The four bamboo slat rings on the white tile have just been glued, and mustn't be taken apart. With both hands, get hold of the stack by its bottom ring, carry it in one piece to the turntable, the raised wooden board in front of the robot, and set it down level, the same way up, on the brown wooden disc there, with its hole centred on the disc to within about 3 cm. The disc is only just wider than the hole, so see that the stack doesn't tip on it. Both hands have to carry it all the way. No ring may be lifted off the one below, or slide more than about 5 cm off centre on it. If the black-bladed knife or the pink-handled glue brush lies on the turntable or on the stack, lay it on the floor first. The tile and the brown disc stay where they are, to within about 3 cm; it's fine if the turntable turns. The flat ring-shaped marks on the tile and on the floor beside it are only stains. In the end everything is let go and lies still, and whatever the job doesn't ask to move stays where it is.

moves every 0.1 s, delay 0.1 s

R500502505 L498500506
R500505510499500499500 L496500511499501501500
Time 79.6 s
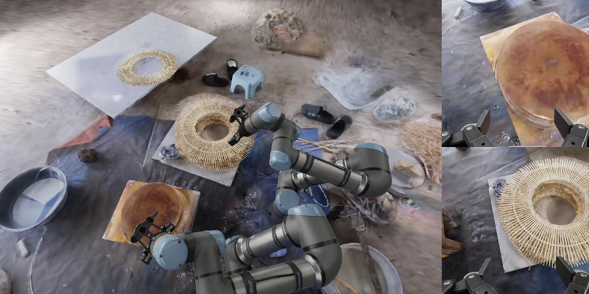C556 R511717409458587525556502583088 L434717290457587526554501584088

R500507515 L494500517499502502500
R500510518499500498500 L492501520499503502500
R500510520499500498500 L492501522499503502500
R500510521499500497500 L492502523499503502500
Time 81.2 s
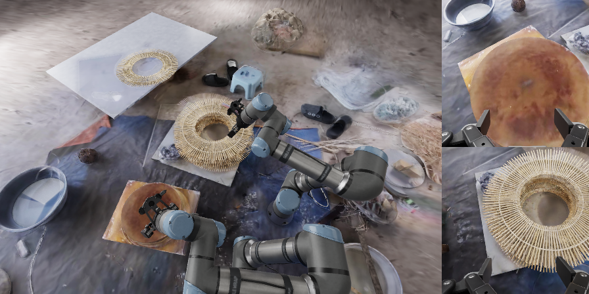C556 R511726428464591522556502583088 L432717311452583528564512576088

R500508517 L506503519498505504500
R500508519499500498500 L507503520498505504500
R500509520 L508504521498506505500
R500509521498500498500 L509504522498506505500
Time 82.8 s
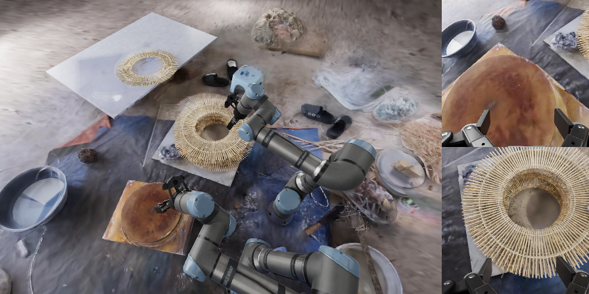C556 R511735446471594518556502583088 L440720331445577533575528560088

R501510520499500498500 L511506519498506505500
R500510521499500498500 L511507520497507505500
R500510522499500498500 L511508521497507505500
R500510523498501498500 L512508521497507505500
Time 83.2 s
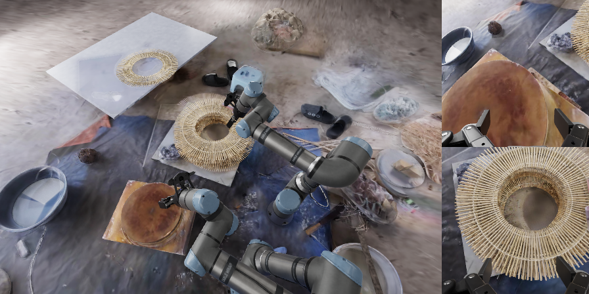C556 R512737452473595517556501583088 L443721336443575534577533555088

R500511523498501498500 L512508521497507506500
R500511523498500498500 L512508521497507506500
R500510520 L511507518498506505500
R501510520499500498500 L510508518498506505460
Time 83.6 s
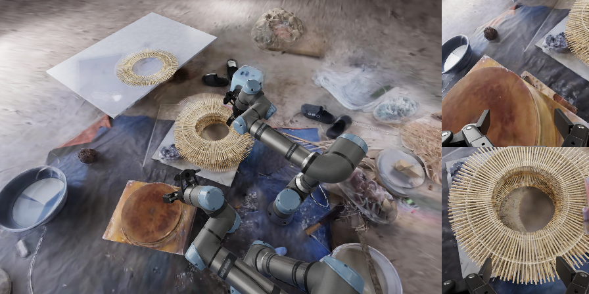C556 R512740457474595515556502583088 L446723341442573536578538550088

R501510520499500498500 L510509518498506505460
R501510521499500497500 L511510518498506505460
R500510522499500497500 L511511519497507505490
R500511523498500497500 L512511519497507505460
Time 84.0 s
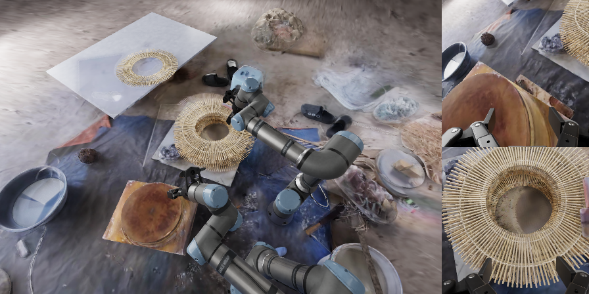C556 R512742461476596515556501583088 L448725345441571537579541546067

R501511523498500497500 L512511520497507506460
R501511523498500498500 L512511520497507506471
R501510520 L510510517498506505471
R501510520499500498500 L510510517498506505479
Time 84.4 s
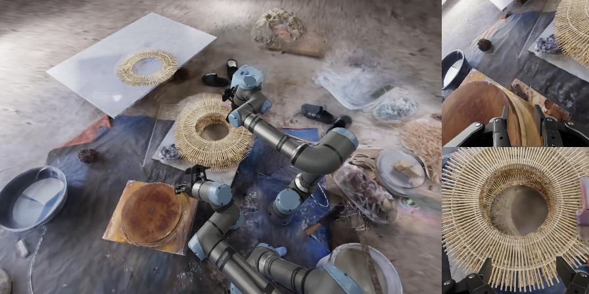C556 R512745467478597513556501583088 L451727350439569539579547540024

R500510520 L510511517498506505494
R500510521499500498500 L510512517498506505500
R501511522499500498500 L511513518498507505500
R501511522498500498500 L511514518497507505500
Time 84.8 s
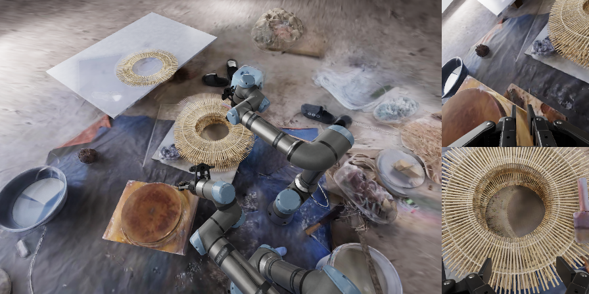C556 R512747471479597513556501583088 L453729354439567541579550536018

R501511522498500497500 L511514518497507505500
R501511522498500497500 L511514518497507506500
R501510520 L510513517498506505500
R501510520 L510514516498506505500
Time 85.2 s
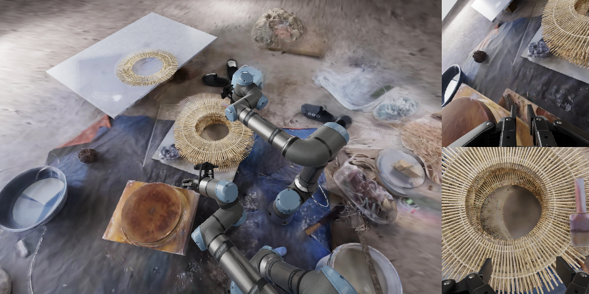C556 R512749476481598511556501583088 L456732358438566543579554530018

R501510520499501498500 L510515516498506505500
R501511521 L510516516498506505500
R501511521498501498500 L510517517497506505500
R501511521498500497500 L509517517497506505500
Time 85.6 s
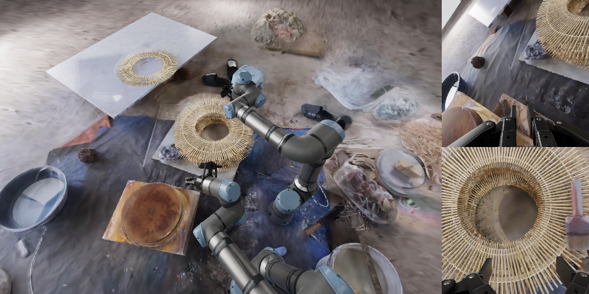C556 R512752481483598511556501583088 L458736362438564545578558525018

R501511521498500497500 L509517517497506505500
R501511522498500497500 L509517517497507505500
R501511522 L510517516498507506500
R501509517 L508514512498505504500
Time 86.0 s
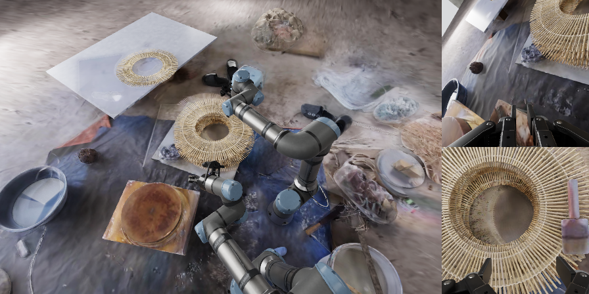C556 R512754486485598509556501583088 L460739366438562547576561520018

R501509517 L507514512498505504500
R501509517499500498500 L507515512498505504500
R501510518 L507516513498506505500
R501510519 L508518514498506505500
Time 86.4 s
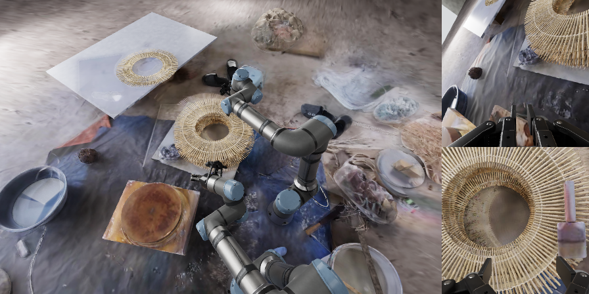C556 R512756490486599508556501583088 L462743369438561549575565515018

R501511520499500498500 L508519515498506505500
R501511520498500498500 L508519515498506505500
R501511521498500497500 L508519515498506505500
R501511521498500497500 L508519515497506505500
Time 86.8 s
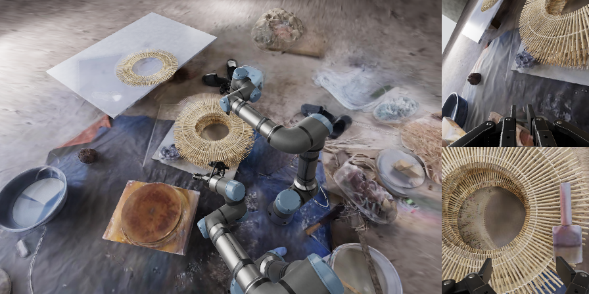C556 R512759494488599507556501583088 L464747373438559551573568511018

R501509517 L507516511498505504500
R501509517 L506516511498505504500
R501510517 L506517511498505505500
R501511518499500498500 L506518512498506505500
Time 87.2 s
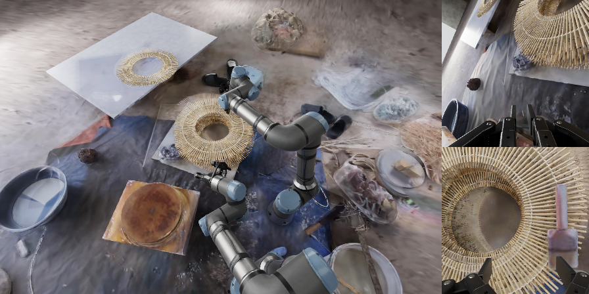C556 R512761499490599506556501583088 L465751376438557553570571506018

R501512520 L507519513497506505500
R501512521498500498500 L507520513497507505500
R501512521498500497500 L507521513497507505500
R501512521498500497500 L507521513497507505500
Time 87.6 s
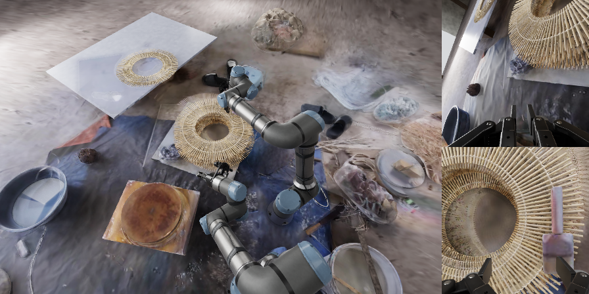C556 R512764504491600505556501583088 L467755379438556555567574501018

R501512520 L507520513498507505500
R501512521 L508520513498507505500
R501513521499500498500 L507521513498507506500
R501513521 L507521513498507506500
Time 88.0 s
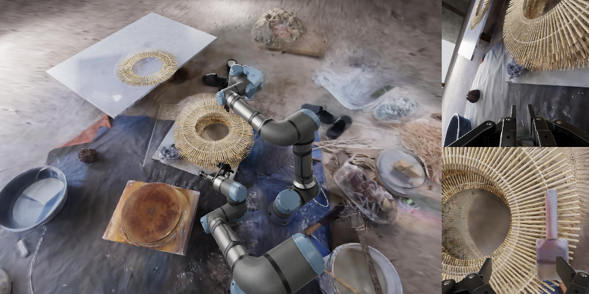C556 R512766508493600504556500583088 L468760383439554558564577495018

R501514522499500497500 L507522513497507506500
R501514522498500497500 L507522513497507506500
R501514522498500497500 L507522513497507506500
R501514521498500498500 L507521512497507505500
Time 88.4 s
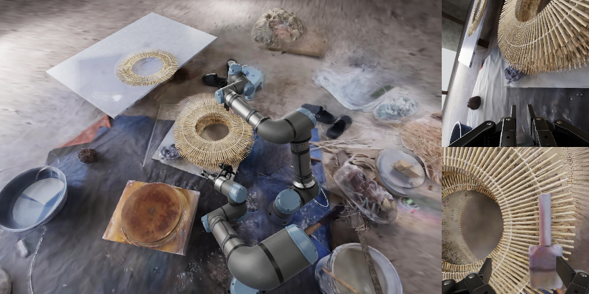C556 R512769513495600503556500583088 L470764385440553560560579491018

R501512519 L506519511498506505500
R501512517499501498500 L505517510498505504500
R501512516 L505516509498505504500
R501512514 L504514508498505504500
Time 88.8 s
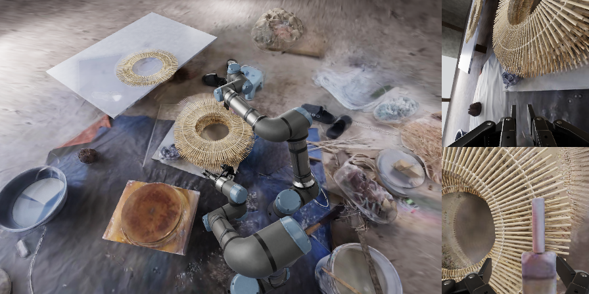C556 R512772518497600502556500583088 L471769388440551562556582486018

R501511513499500498500 L504513507498505504500
R501511512 L504512506498504503500
R501510511 L504512506499504503500
R501509510 L503511505499503502500
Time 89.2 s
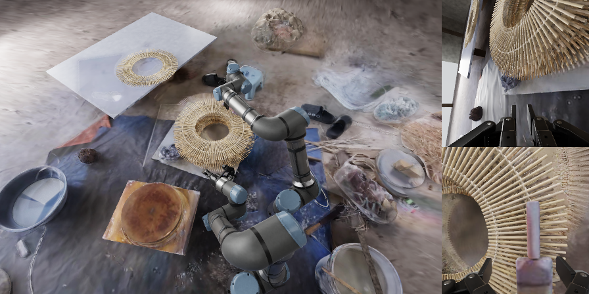C556 R512775521498600501557500583088 L472772390441550563553583483018

R501508509 L503510505499503502500
R501507508 L502509504499503502500
R501507507499500499500 L502508504499503502500
R501506506 L502507503499503502500
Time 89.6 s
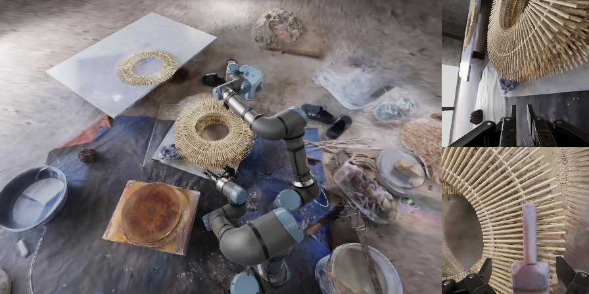C556 R512776523499600501556500583088 L472774391442550565551584481018

R501506506 L502507503499502502500
R501506505 L502506503
R501505505 L502506502499502501500
R501505505 L501505502
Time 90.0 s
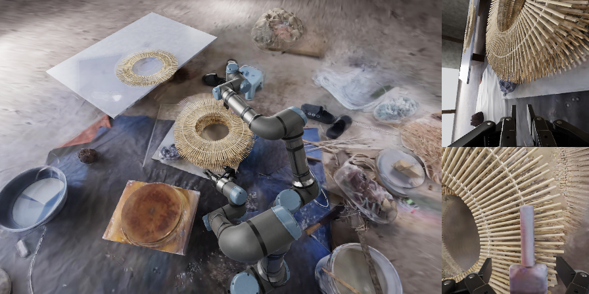C556 R512777524499600501556500583088 L473775392442549565549585479018

R501504504 L501504502
R501504504 L501504502499501501500
R501504504 L501504502
R501504504499500499500 L501504502499501501500
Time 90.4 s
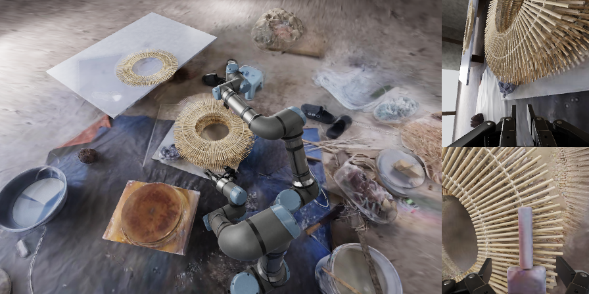C556 R512778525499600501556500583088 L473776392443549566548585478018

R501504504 L501504502
R501504504 L501504502500502501500
R501504504 L501504502
R501504504 L501504503
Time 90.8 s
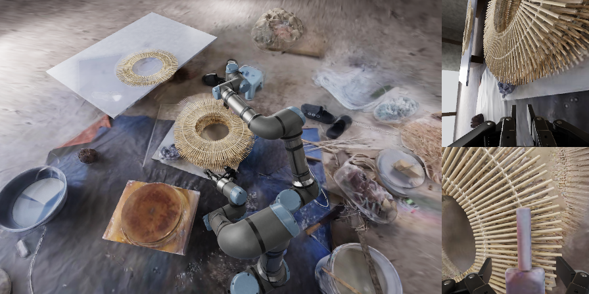C556 R512779525500600500556500583088 L473777393443549566547585478018

R501504504 L500504502500501501500
R501504503 L500504502
R501503502 L500503501
R500502501
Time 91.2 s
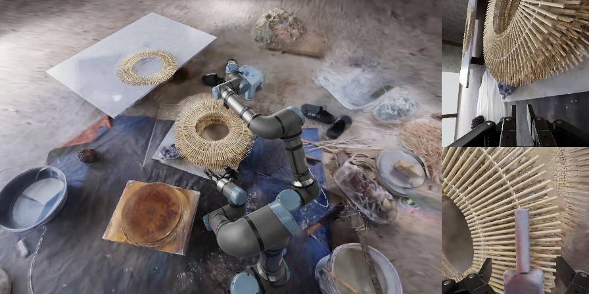C556 R512779526500600500556500583088 L474778393443549566547585477018

hold
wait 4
R502506499
R504510498500499499500
R505514497
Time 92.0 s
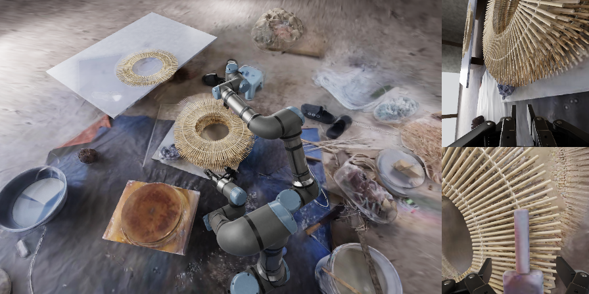C556 R512780526500600500556500583088 L474778393443549566546586477018

R505512497
R505511497500498500491
R505510497500498500491
R504507498500498501491
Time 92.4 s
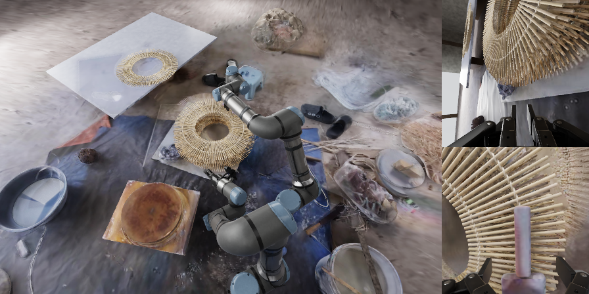C556 R513784526501600499555500583088 L474778393443549566546586477018

R503505499
R501503499501499501480
R501501500501500500460
R500500500501500500460
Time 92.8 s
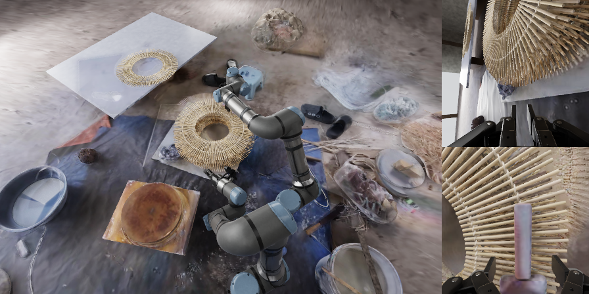C556 R514786525501600499554500584079 L474778393443549566546586477018

R500499500500500500460
R500498500500500500460
R500498499500500500460
R500498499500500500461
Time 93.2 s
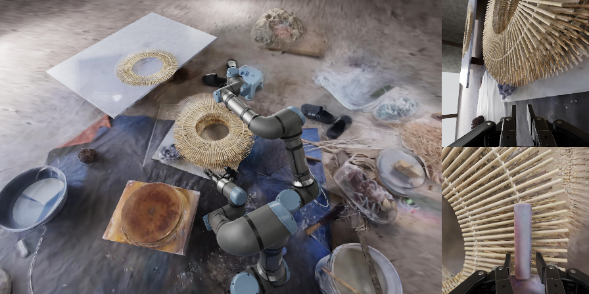C556 R514786525501600500554500584039 L474778393443549566546586477018

R500499499500500500461
R500499500500500500469
R500499500500500500478
R500499500500500500478
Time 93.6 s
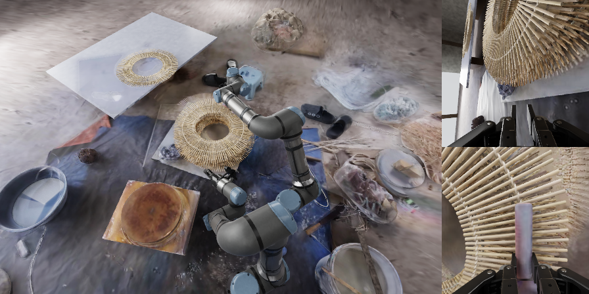C556 R514786525501600499554500584023 L474778393443549566546586477018

R500499500500500500478
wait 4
R500496500
R500492500
R500488500
R500483500
R500479500
R500476500
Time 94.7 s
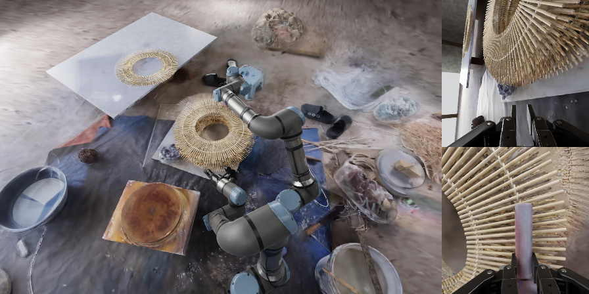C556 R514784525501600499554500584023 L474778393443549566546586477018

R500480500
R500485500
R500490500
R500494500
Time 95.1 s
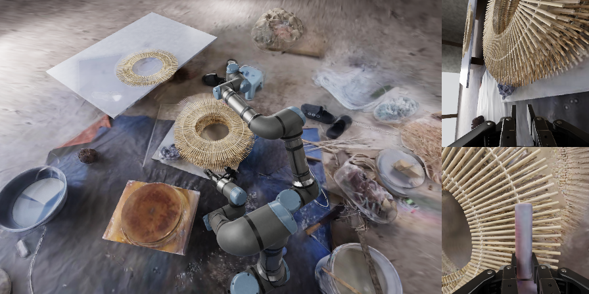C556 R514779525501600499554500584022 L474778393443549566546586477018

R500496500
R500497500
hold
hold
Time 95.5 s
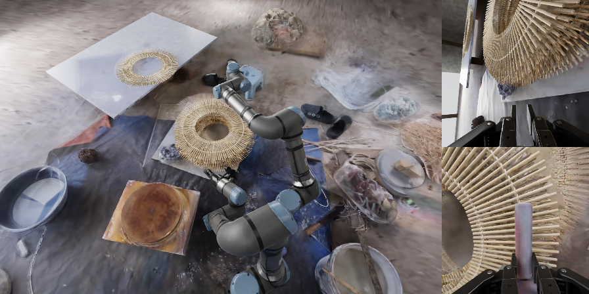C556 R514778525501600499554500584022 L474778393443549566546586477018

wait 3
R505501497
R510501493500501500490
R515501490
R519501488500502500490
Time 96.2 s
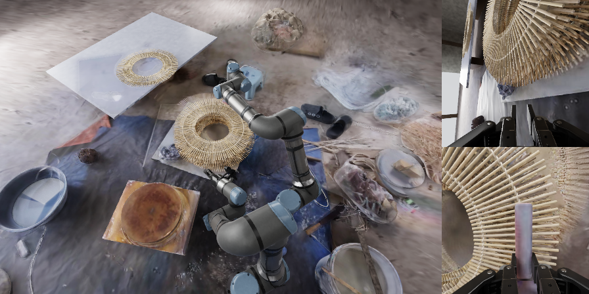C556 R515778524501600500555500584022 L474778393443549566546586477018

R520500487
R521500487500503500490
R521500487
R521500487500503500490
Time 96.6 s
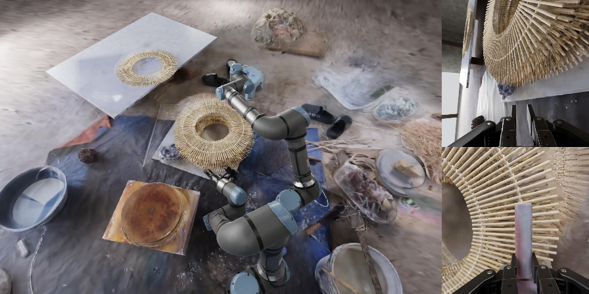C556 R519777522501600500556500583022 L474778393443549566546586477018

R521500486
R521500486500503500490
R521500486
R522500486500503500490
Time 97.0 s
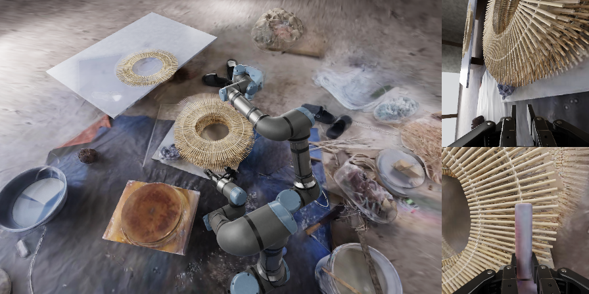C556 R525777518501600500558500582022 L474778393443549566546586477018

R521500487
R521500487500503500490
R521500487
R522500486500503500490
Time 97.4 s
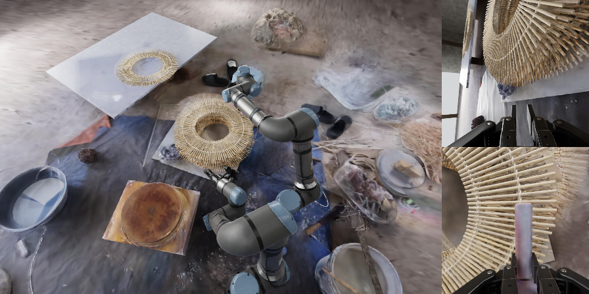C556 R530777515501600500560500580022 L474778393443549566546586477018

R522500486
R522500486500503500490
R522500486500503500490
R521500486500503500490
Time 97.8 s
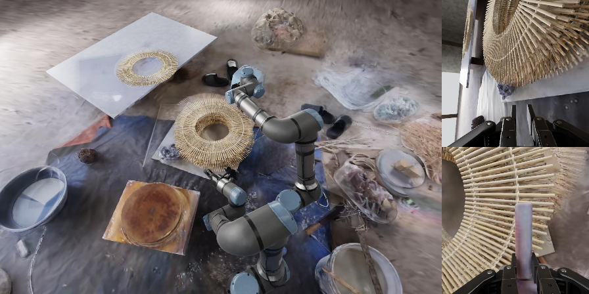C556 R535777512500600500561500579022 L474778393443549566546586477018

R521500486
R521500486500503500490
R521500487500503500490
R521500487500503500490
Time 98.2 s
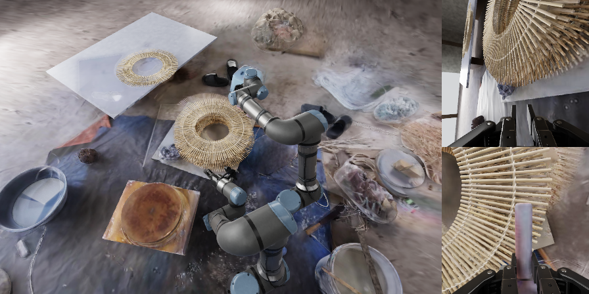C556 R539777509500600500563500578022 L474778393443549566546586477018

R521500487500503500490
R522500486500503500490
R522500486500503500490
R522500486500503500490
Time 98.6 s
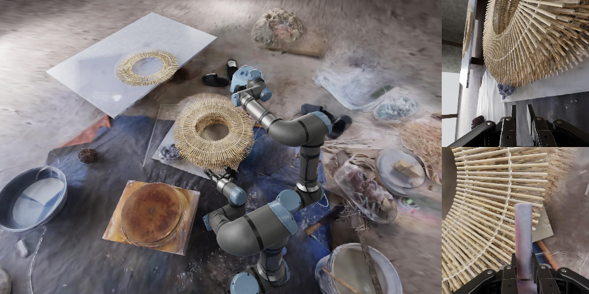C556 R545777506500600500565500576023 L474778393443549566546586477018

R521501486500503500490
R521501486500503500490
R521502486500503500490
R521503486500503500490
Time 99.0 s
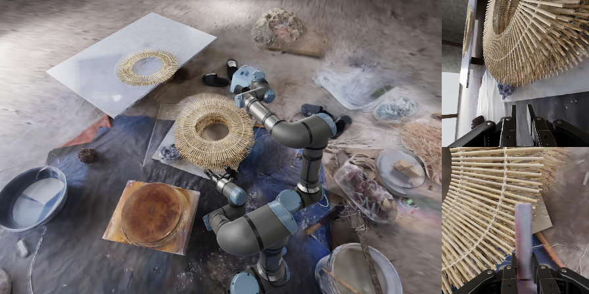C556 R550776503500600500566500575023 L474778393443549566546586477018

R521503487500503500490
R521503487500504500490
R521503487500504500490
R522503486500504500490
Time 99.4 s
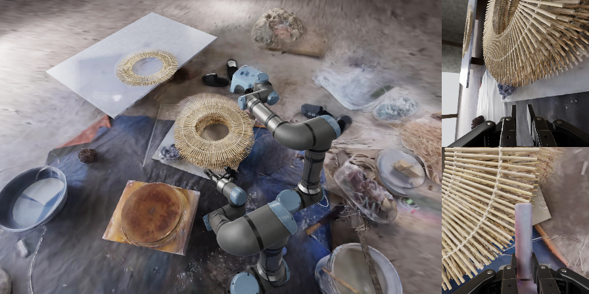C556 R555777500500600500568500573023 L474778393443549566546586477018

R521503486499503500490
R521505486499503500490
R520507487499503500490
R520509487500503500490
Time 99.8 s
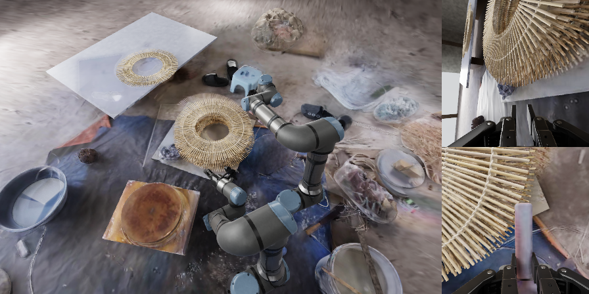C556 R560778497500600500571500571023 L474778393443549566546586477018

R520510487500503500490
R520510487500503500490
R520510487500503500490
R520510487500504500490
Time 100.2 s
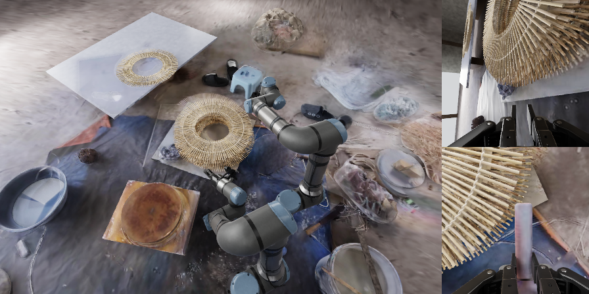C556 R564780494500600500572500569023 L474778393443549566546586477018

R519510488500504500490
R517513489500503500490
R516516490
R515518490500503500490
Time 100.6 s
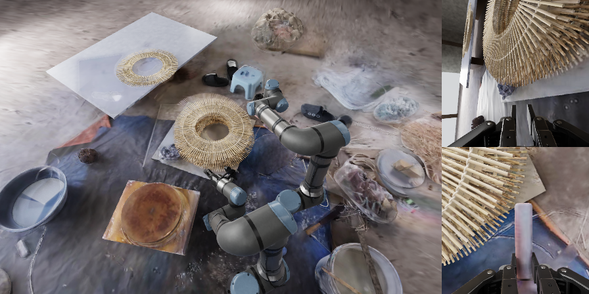C556 R569782491500600500574500567023 L474778393443549566546586477018

R514520491
R513520491
R513520491500503500490
R513521491
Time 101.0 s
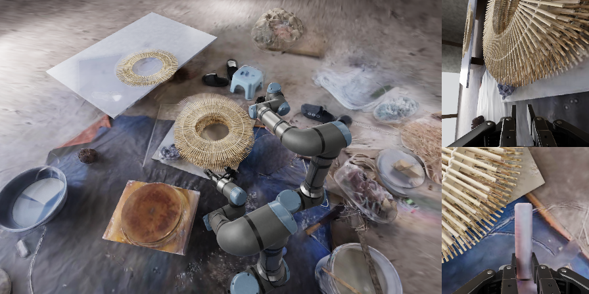C556 R572786489500600500575500566023 L474778393443549566546586477018

R513520492
R511521493500502500490
R509522494
R507524495499502500490
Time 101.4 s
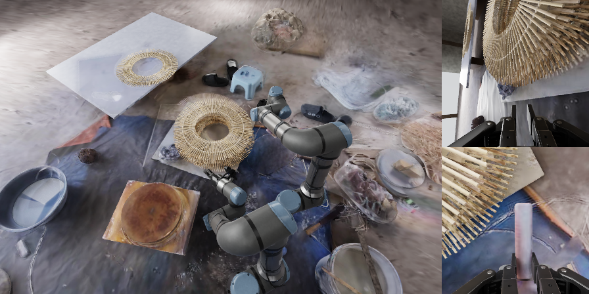C556 R576791487500600500577500564023 L474778393443549566546586477018

R506526496
R506527496
R506527496499502500490
R505527496
